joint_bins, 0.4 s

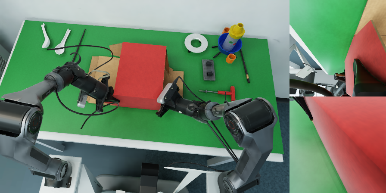R joints 29 113 -36 -41 -48 14, 307 -21 38, 42 77 -48, 87 -49 -1, 0. L joints -8 98 -51 -48 54 -66, 268 129 76, -4 -59 -80, 100 -5 -1, 3. Camera -30 1 861, 38 2 -93, 7 -100 0

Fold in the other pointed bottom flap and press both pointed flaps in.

128 128 127 127 130 129 0 128 128 128 128 128 128 0
